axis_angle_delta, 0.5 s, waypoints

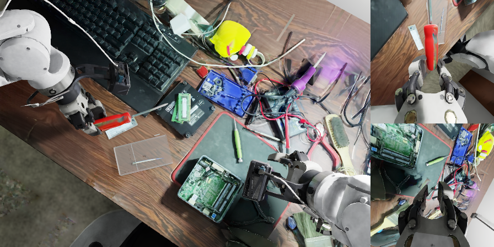R 409 -84 107, 14 51 -85, 90 30 33, 24. L 275 288 102, -14 -43 -89, -64 -65 41, 25. Camera 221 20 894, 20 13 -97, 54 -84 0

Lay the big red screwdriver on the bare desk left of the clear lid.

right position: 1.5 -2.5 -2.0; rotation: -0.37 0.41 -0.84 17.5; gripper: 2.0
left position: -2.2 8.6 -1.1; rotation: 0.71 -0.56 -0.42 9.7; gripper: 0.0
